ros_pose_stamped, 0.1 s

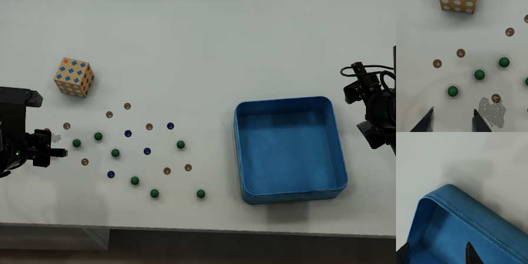R 393 -253 131, 40 18 -90, -77 -46 -44, 46. L 344 310 107, 51 -8 -85, -12 -99 2, 32. Camera 26 0 872, 40 3 -91, 2 -100 -2
right_pose: {position: {x: 0.3925, y: -0.2535, z: 0.1306}, orientation: {x: -0.846, y: 0.484, z: -0.131, w: 0.184}}
right_gripper: {position: 0.0457}
left_pose: {position: {x: 0.3438, y: 0.3101, z: 0.1070}, orientation: {x: 0.961, y: -0.055, z: 0.269, w: 0.026}}
left_gripper: {position: 0.0324}

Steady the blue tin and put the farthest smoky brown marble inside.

right_pose: {position: {x: 0.4041, y: -0.2476, z: 0.1260}, orientation: {x: -0.828, y: 0.522, z: -0.043, w: 0.200}}
right_gripper: {position: 0.0449}
left_pose: {position: {x: 0.3511, y: 0.3151, z: 0.0995}, orientation: {x: 0.976, y: -0.061, z: 0.208, w: 0.020}}
left_gripper: {position: 0.0317}
